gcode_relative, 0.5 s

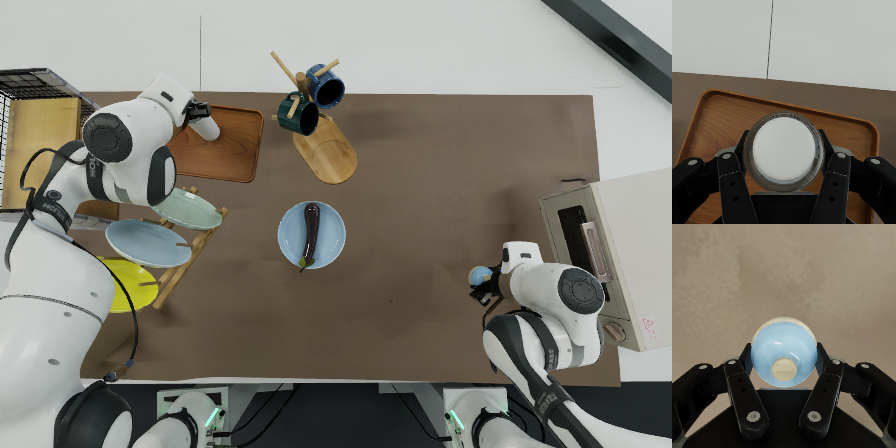R 393 -394 27, -1 0 -100, 69 -72 0, 64. L 816 351 140, 56 5 -83, 8 -100 -1, 60. Camera 444 -6 866, 12 0 -99, 0 -100 0

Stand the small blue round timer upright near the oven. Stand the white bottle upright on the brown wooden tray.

T1 G91 G1 X-0.2 Y0.1 Z-0.5 A0.0 B0.0 C0.0 S24.4
T2 G91 G1 X0.3 Y0.0 Z0.1 A0.0 B0.0 C0.0 S20.1
